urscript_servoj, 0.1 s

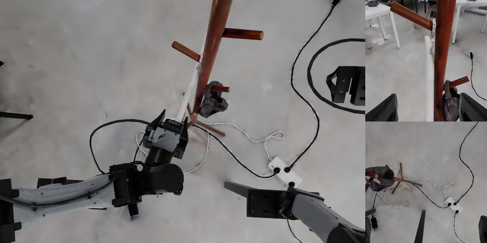R joints -13 79 98 -83 -8 -14, 283 -352 1303, 46 4 -89, 4 -100 -2, 98. L joints -77 84 34 18 -58 -26, 214 17 1151, 93 -25 -28, -27 -96 -2, 57. Camera 87 -11 1833, 17 1 -98, 5 -100 0
servoj([-0.2330, 1.3723, 1.7154, -1.4550, -0.1468, -0.2397]) # right
rq_move(0) # right
servoj([-1.3393, 1.4599, 0.5910, 0.3195, -1.0086, -0.4562]) # left
rq_move(107) # left

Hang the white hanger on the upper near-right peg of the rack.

servoj([-0.2704, 1.4982, 1.7363, -1.4210, -0.2501, -0.3302]) # right
servoj([-1.2733, 1.5826, 0.6212, 0.3451, -0.9176, -0.4575]) # left
rq_move(108) # left
